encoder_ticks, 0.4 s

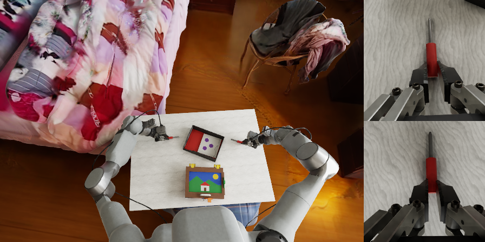R joints -146 -46 49 60 85 19 -42, 539 -345 41, 23 49 -84, 91 -42 0, 12. L joints 4 -61 38 -50 -15 10 64, 600 111 41, 5 -54 -84, -99 -10 0, 12. Camera 49 49 1391, 44 -2 -90, -6 -100 -1
383,1529,2602,2736,3013,2261,1576,12,2094,1355,2486,1484,1873,2159,2781,12

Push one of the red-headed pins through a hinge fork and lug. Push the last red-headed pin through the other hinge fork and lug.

407,1537,2595,2755,3006,2252,1575,0,2089,1365,2483,1462,1871,2175,2785,0
